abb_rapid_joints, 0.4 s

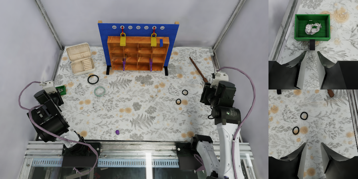R joints -8 41 49 -46 0 0, 226 -336 224, 80 -11 -60, -14 -99 -1, 30. L joints 39 87 25 28 21 12, 302 493 42, 82 23 -53, 28 -96 0, 22. Camera -176 25 981, 50 0 -87, 0 -100 0
T_ROB_R: MoveAbsJ [-8.1,41.0,49.5,-45.9,-0.2,0.1], vmax, fine, tool0;
T_ROB_R: g_MoveTo 30.2;
T_ROB_L: MoveAbsJ [39.1,87.5,25.0,28.2,21.0,11.6], vmax, fine, tool0;
T_ROB_L: g_MoveTo 22.3;

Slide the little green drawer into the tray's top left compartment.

T_ROB_R: g_MoveTo 29.9;
T_ROB_L: MoveAbsJ [38.0,94.3,26.0,35.4,19.7,10.5], vmax, fine, tool0;
T_ROB_L: g_MoveTo 21.5;
